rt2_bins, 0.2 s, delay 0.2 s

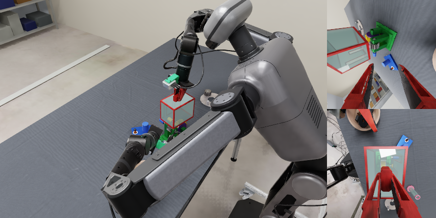R 300 12 247, 7 24 -97, 96 -28 0, 20. L 306 176 138, 23 -76 -61, 8 64 -76, 51. Camera -140 808 906, 42 -66 -63, -84 -54 0

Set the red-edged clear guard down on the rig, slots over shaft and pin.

0 129 128 126 128 128 128 255 128 128 128 128 128 128 109
